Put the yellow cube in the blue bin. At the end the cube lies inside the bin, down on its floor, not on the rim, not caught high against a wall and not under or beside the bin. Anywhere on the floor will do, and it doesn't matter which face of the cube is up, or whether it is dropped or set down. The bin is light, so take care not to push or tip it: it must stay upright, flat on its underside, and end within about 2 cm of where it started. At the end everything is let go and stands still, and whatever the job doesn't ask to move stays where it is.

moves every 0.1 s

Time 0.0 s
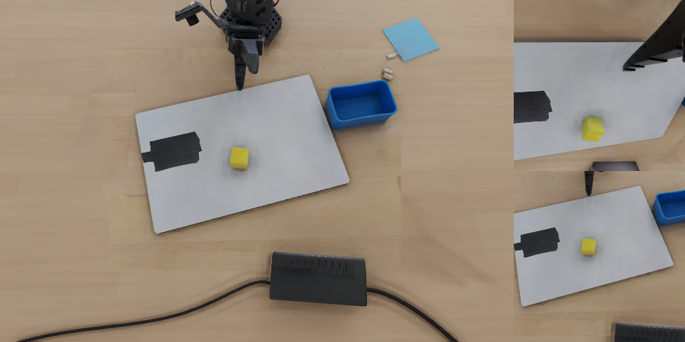C572 R494600314492582444484555582114

R500496500503496503493
R501491498504491505493
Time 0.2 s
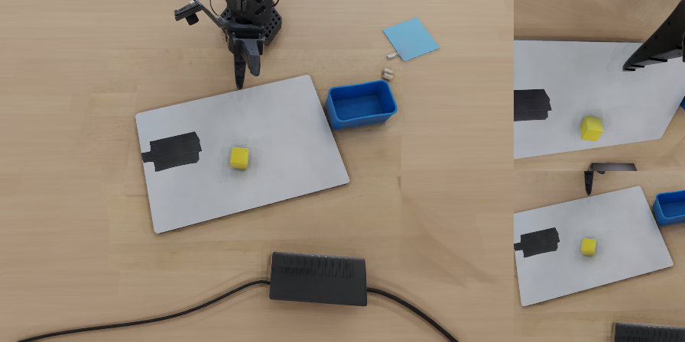C572 R494599314492583445480552583110

R500484492510482511476
R499478485515473515480
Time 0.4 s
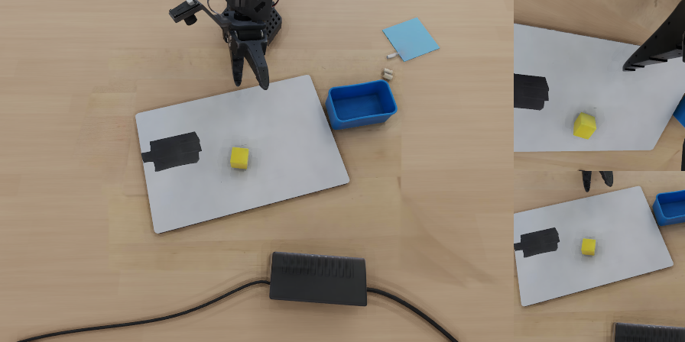C572 R494595312493588453461541583096

R497482476517469515465
R497487471518465513476
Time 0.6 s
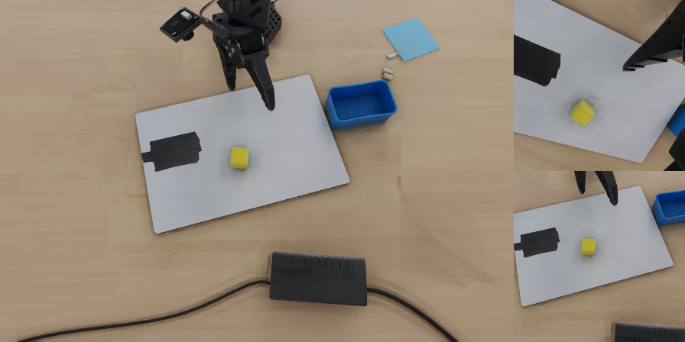C572 R493592307493593463438525574075

R497494470519464511467
R496498468517463508478
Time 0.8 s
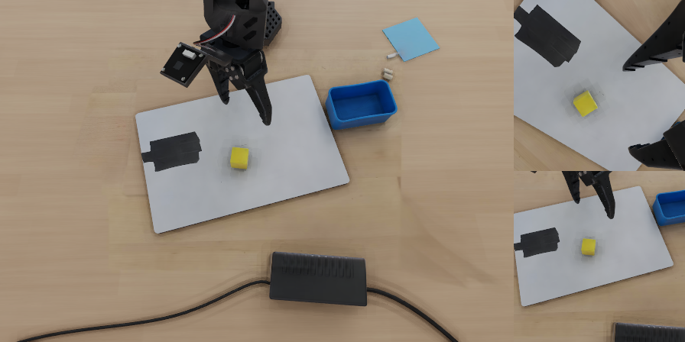C572 R493591300495597476418510556056

R497504470517464505487
R497508472515466503500
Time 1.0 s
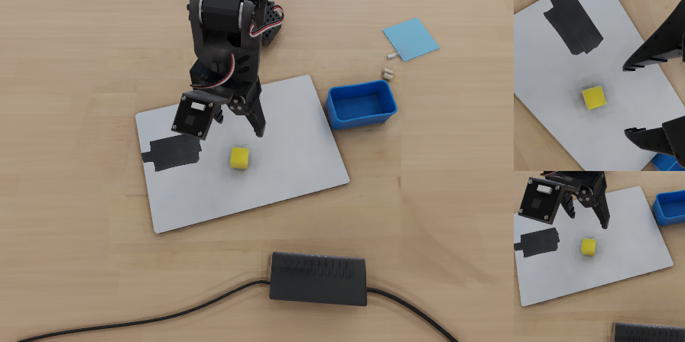C572 R492592295497599488405501533048

R498508482510476501500
R500506489505485500500
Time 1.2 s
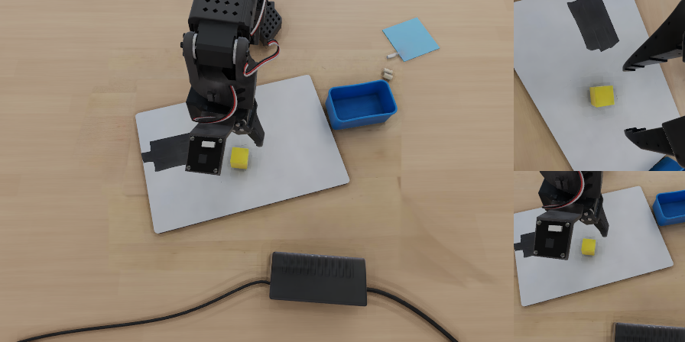C572 R491594291497600494402498518048

R500502494502493500500
R501501498
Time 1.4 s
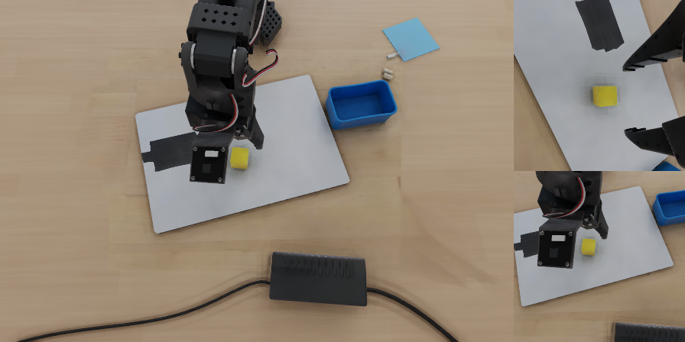C572 R491594291498600495401498514048

hold
hold
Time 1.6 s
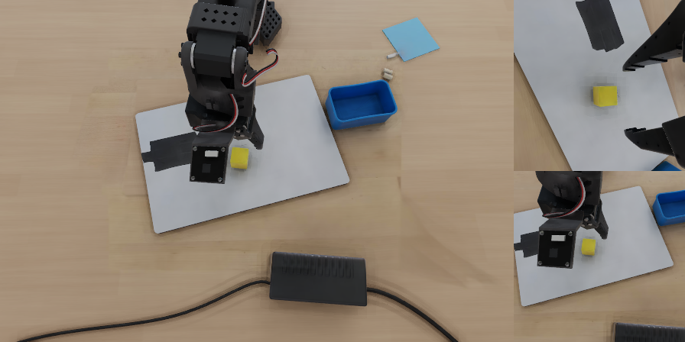C572 R491594291498600495401498514048

hold
R503505499500498500500
R505511499
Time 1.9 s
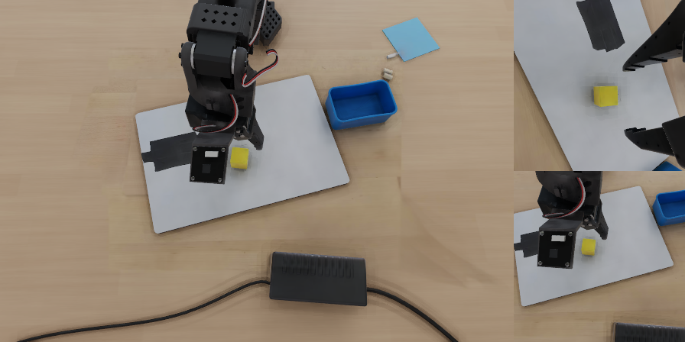C572 R491595290497600495401498514048

R506523499502498500500
R508532499504498500500
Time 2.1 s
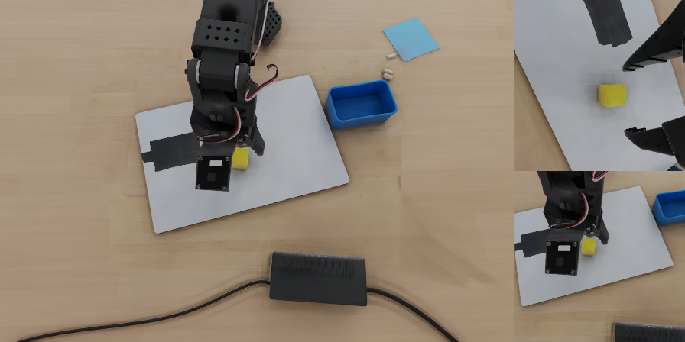C572 R492600290498600496401498513048

R506527501503498500500
R504518501
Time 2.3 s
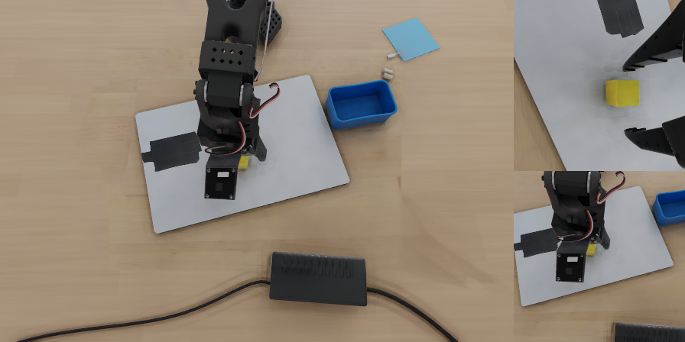C572 R493605290498600498401498512048

R504508500500499500488
R504503500500499500488
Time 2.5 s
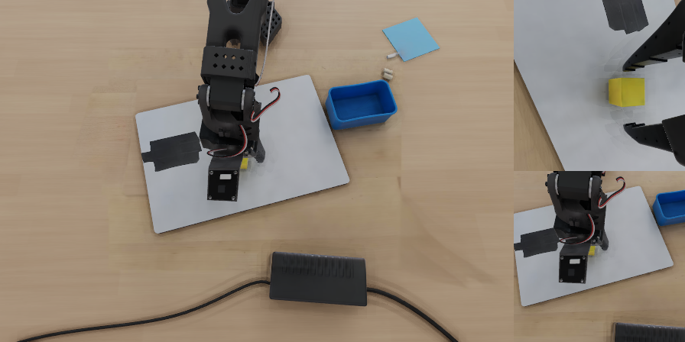C572 R493606290498600498401498511041

R503501499500499500466
R503501500500499500472
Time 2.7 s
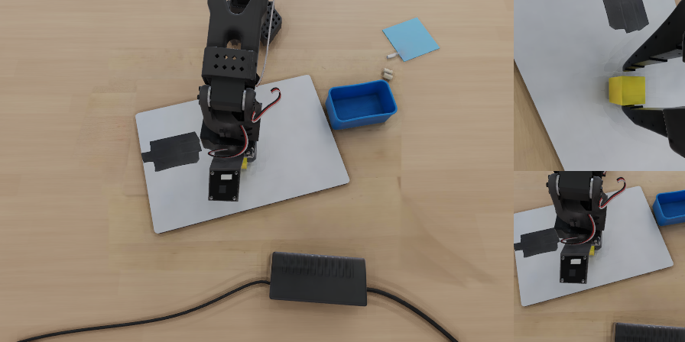C572 R493607290498600498401498511026

R503501500500499500482
R503500499499499500487
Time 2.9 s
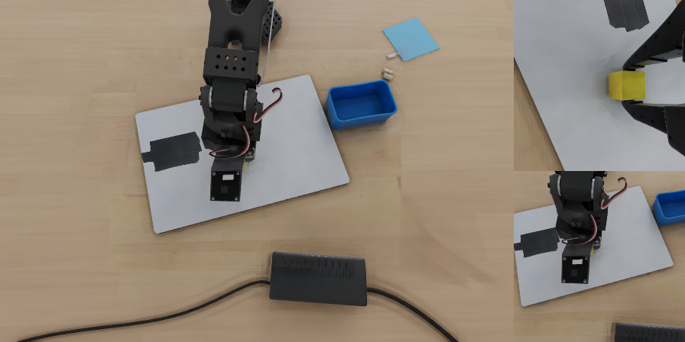C572 R494607290498600498401498510023

R501500499499500500487
R500500500500500500487
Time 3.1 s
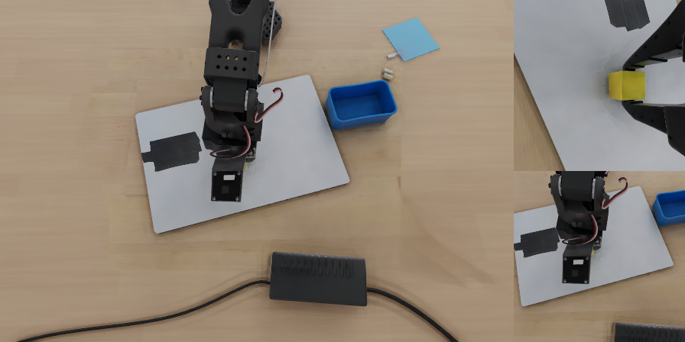C572 R494607290498600498401498510023

hold
R503493501
R506485503500498500490
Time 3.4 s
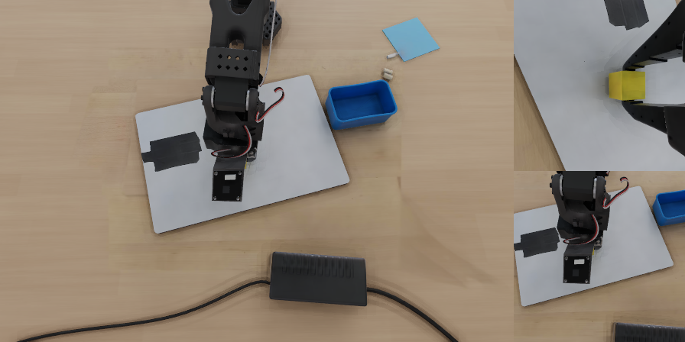C572 R495606290498600499400498510023

R523479512500495500490
R538476518500494500490
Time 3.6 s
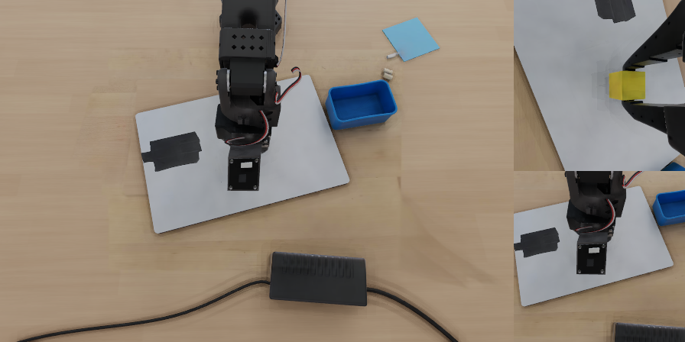C572 R501601293498600498400498506023

R548482525501492500490
R551488527500492500490
